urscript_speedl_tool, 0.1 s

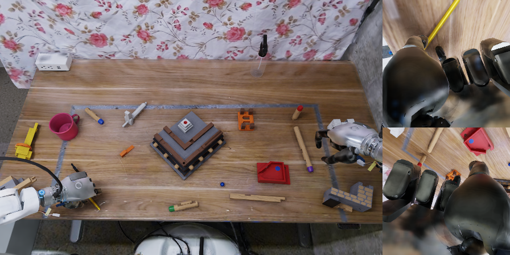R 378 770 349, -26 97 -2, 9 0 -100, 29, tips 1 -152 239, 2 -189 239, 9 -150 145, 31 -152 139, 49 -153 126. L -359 1020 284, -8 99 7, 69 0 72, 19, tips -31 157 224, -31 187 222, -17 159 128, 3 163 122, 21 171 111. Camera 1041, 0 87 49, 100 0 0

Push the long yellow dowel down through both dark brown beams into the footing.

speedl(in_tool([0.000, 0.000, 0.000, 0.00, 0.00, 0.00]), a=5) # right
rq_move(175) # right
set_thumb([0.000, 0.000, 0.000]) # right
set_index([0.000, 0.000, 0.000]) # right
set_middle([0.000, 0.000, 0.000]) # right
set_ring([0.000, 0.000, 0.000]) # right
set_little([0.000, 0.000, 0.000]) # right
speedl(in_tool([-0.004, -0.003, 0.036, 0.00, 0.00, 0.00]), a=5) # left
rq_move(200) # left
set_thumb([0.000, 0.000, 0.000]) # left
set_index([0.000, 0.000, 0.000]) # left
set_middle([0.000, 0.000, 0.000]) # left
set_ring([0.000, 0.000, 0.000]) # left
set_little([0.000, 0.000, 0.000]) # left
